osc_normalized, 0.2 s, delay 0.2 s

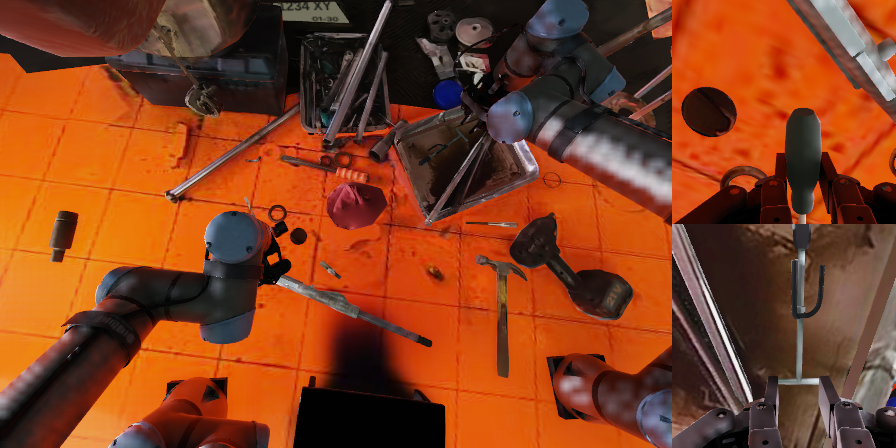R 686 -259 97, -1 0 -100, 83 56 -1, 29. L 397 305 64, 16 7 -98, -42 91 0, 23. Camera 263 151 755, 23 -4 -97, -5 -100 3

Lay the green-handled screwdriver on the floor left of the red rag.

[0.000, 0.000, 0.000, 0.000, 0.000, 0.000, 0.32, 0.001, 0.000, -0.067, 0.000, 0.000, 0.000, 1.00]
